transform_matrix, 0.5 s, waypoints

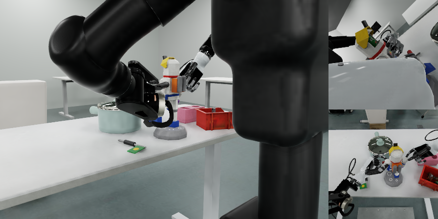R 400 -94 188, -24 97 -4, 69 14 -71, 43, tips -68 128 182, -65 183 195, -65 125 142, -84 131 131, -103 137 119. L 382 7 190, 13 -93 34, 99 14 0, 25, tips 38 113 195, 42 172 209, 46 124 155, 66 127 146, 87 134 139. Camera -271 556 254, 75 -64 -18, -65 -76 0
right matrix: 0.685 0.687 -0.242 0.400 0.202 0.140 0.969 -0.094 0.700 -0.713 -0.042 0.188; gripper: 0.043; thumb: -0.068 0.128 0.182; index: -0.065 0.183 0.195; middle: -0.065 0.125 0.142; ring: -0.084 0.131 0.131; little: -0.103 0.137 0.119
left matrix: 0.045 0.990 0.134 0.382 -0.337 0.141 -0.931 0.007 -0.940 -0.003 0.340 0.190; gripper: 0.025; thumb: 0.038 0.113 0.195; index: 0.042 0.172 0.209; middle: 0.046 0.124 0.155; ring: 0.066 0.127 0.146; little: 0.087 0.134 0.139

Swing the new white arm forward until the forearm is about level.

right matrix: 0.684 0.687 -0.246 0.395 0.204 0.144 0.968 -0.079 0.701 -0.712 -0.041 0.188; gripper: 0.001; thumb: -0.067 0.132 0.180; index: -0.067 0.177 0.195
left matrix: 0.049 0.990 0.132 0.382 -0.335 0.141 -0.932 0.008 -0.941 0.002 0.339 0.191; gripper: 0.000; thumb: 0.038 0.112 0.195; index: 0.042 0.173 0.210; middle: 0.045 0.124 0.155
